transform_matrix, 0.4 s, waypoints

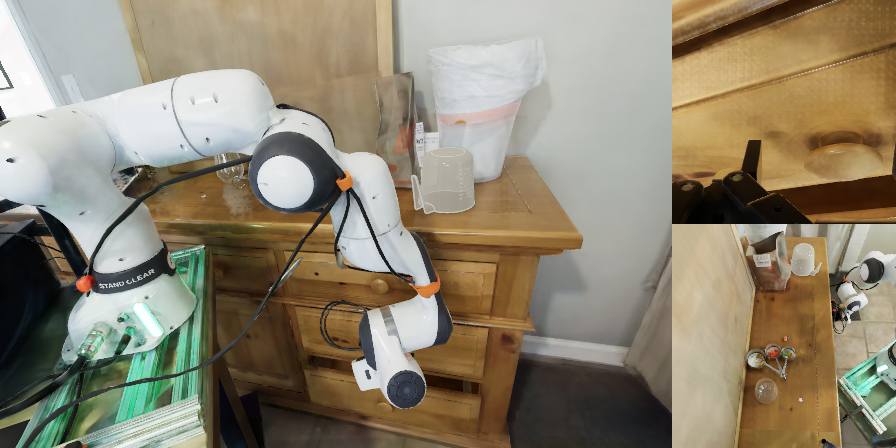R 470 17 -378, 21 79 -58, 74 -52 -43, 76. Camera 218 -586 349, 24 86 -46, 94 -32 -11
matrix: 0.639 0.739 0.214 0.470 0.334 -0.517 0.788 0.017 0.693 -0.432 -0.577 -0.378; gripper: 0.076

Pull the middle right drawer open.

matrix: 0.634 0.738 0.231 0.473 0.329 -0.527 0.783 0.022 0.700 -0.421 -0.577 -0.396; gripper: 0.075
